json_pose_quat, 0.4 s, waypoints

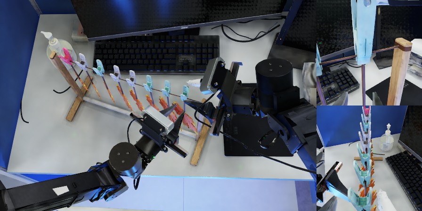R 302 -41 337, 27 90 -35, 96 -29 -1, 42. L 294 -5 248, 81 -59 -2, -59 -81 0, 24. Camera 7 -19 987, 38 8 -92, 5 -100 -6
{"right": {"position": [0.302, -0.041, 0.337], "rotation": [0.342, -0.662, -0.488, -0.455], "gripper": 0.042}, "left": {"position": [0.294, -0.005, 0.248], "rotation": [0.216, 0.679, -0.219, 0.666], "gripper": 0.024}}

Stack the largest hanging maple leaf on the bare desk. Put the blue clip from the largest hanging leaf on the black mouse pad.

{"right": {"position": [0.311, -0.024, 0.327], "rotation": [0.337, -0.669, -0.479, -0.458]}, "left": {"position": [0.313, -0.022, 0.246], "rotation": [0.219, 0.678, -0.221, 0.666], "gripper": 0.020}}
